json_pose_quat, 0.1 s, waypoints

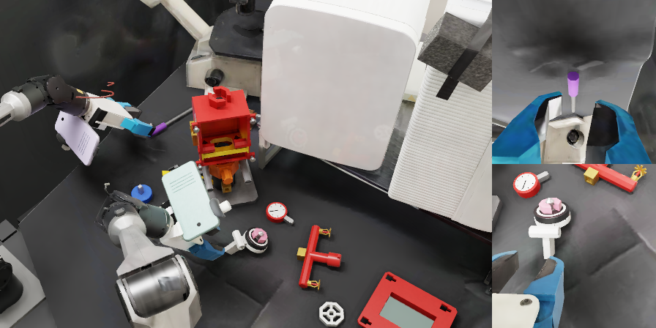R 319 -73 50, 54 -33 -78, -58 -81 -6, 38. L 503 267 57, 59 -14 -79, 24 97 0, 37. Camera -191 -482 1119, 53 34 -78, 54 -84 0
{"right": {"position": [0.319, -0.073, 0.050], "rotation": [0.076, 0.894, -0.298, 0.327], "gripper": 0.038}, "left": {"position": [0.503, 0.267, 0.057], "rotation": [0.319, 0.115, 0.940, -0.037], "gripper": 0.037}}

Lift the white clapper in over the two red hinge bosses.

{"right": {"position": [0.318, -0.081, 0.045], "rotation": [0.092, 0.891, -0.304, 0.326], "gripper": 0.037}, "left": {"rotation": [0.319, 0.116, 0.940, -0.035]}}
